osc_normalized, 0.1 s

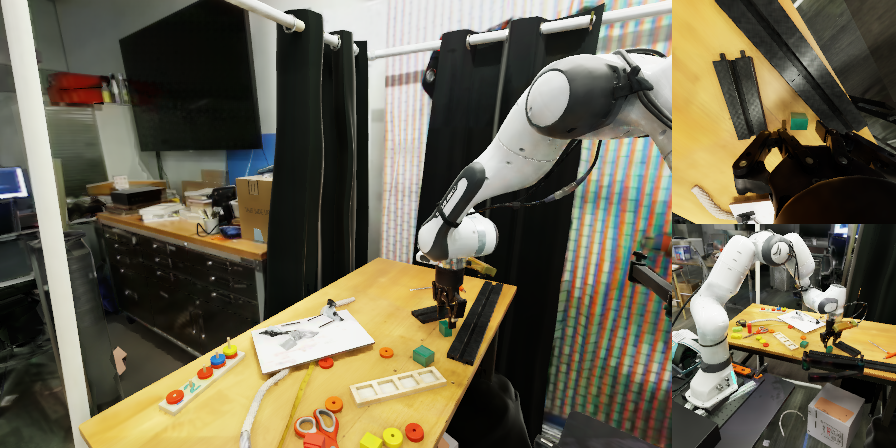R 528 -311 44, 0 0 -100, -86 51 0, 52. Camera 118 473 539, 72 -65 -24, -68 -73 -3

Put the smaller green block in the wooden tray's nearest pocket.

[0.001, 0.000, -0.017, 0.000, 0.000, 0.000, -0.26]
